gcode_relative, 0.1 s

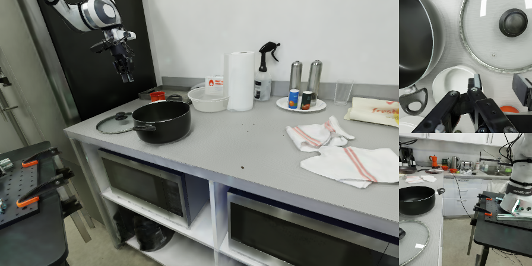R 562 317 209, 3 -14 -99, -30 94 -15, 40. Camera 265 -669 390, 50 74 -45, 80 -60 -8

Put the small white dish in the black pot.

G91 G1 X9.6 Y3.6 Z-10.7 A-0.4 B-0.2 C0.1 S40.3
